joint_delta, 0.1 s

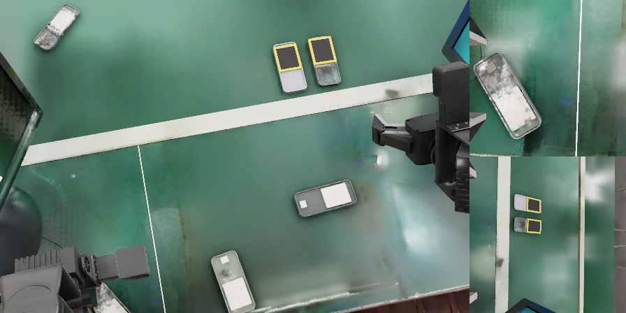R joints -7 -58 16 -125 -91 41 -51, 477 -276 260, 75 2 -66, 3 -100 0, 106. L joints -10 55 -45 -115 -33 47 -73, 327 287 66, 0 -3 -100, -100 -4 0, 70. Camera 134 69 1131, 34 -7 -94, -19 -98 0

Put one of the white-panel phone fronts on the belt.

R500500500500500500500501 L488494477509477492490501
